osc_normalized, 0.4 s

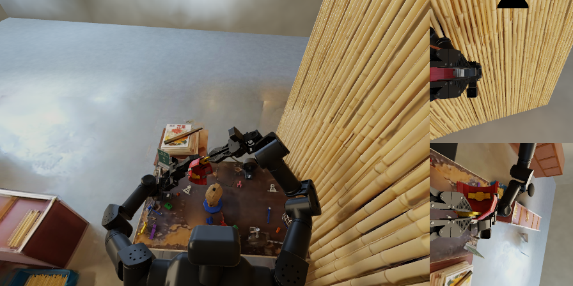R 498 28 463, -4 80 -60, 99 12 9, 13. L 524 91 424, 17 -78 60, -14 59 80, 17. Camera -99 -3 1261, 66 1 -75, 5 -100 2

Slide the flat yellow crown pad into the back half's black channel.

[-0.003, 0.048, -0.035, 0.000, 0.000, 0.000, 1.00, 0.000, 0.000, 0.000, 0.000, 0.000, 0.000, 1.00]
